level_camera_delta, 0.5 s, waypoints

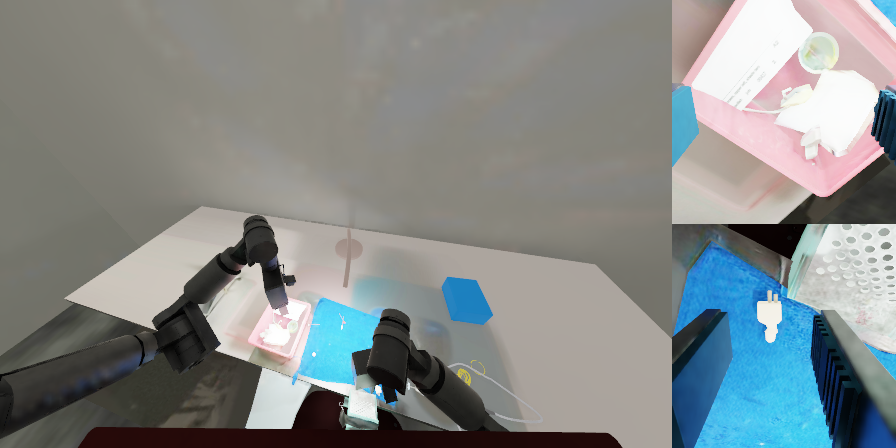R 100 642 127, 1 100 -9, -98 -1 -18, 34. L -185 556 320, -1 100 0, 39 0 -92, 74. Base. Camera 701, -1 62 78, 100 2 0

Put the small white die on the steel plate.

R501513499500500500498 L500500500500500500500 B500500500
